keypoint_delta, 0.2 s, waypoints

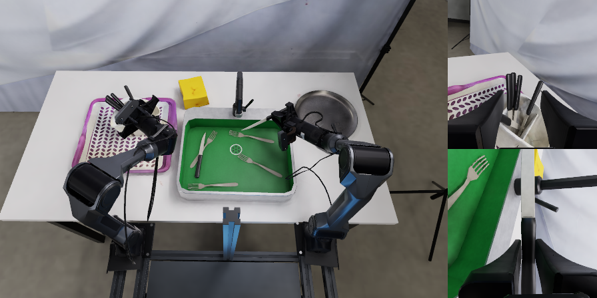R 187 831 577, -60 39 70, -20 -92 34, 16. L -314 730 543, -67 25 70, 64 -27 72, 42. Camera 974, 0 88 47, 100 0 0

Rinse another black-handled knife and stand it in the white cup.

R500498500497484506503513495 L500500500497501497503499503
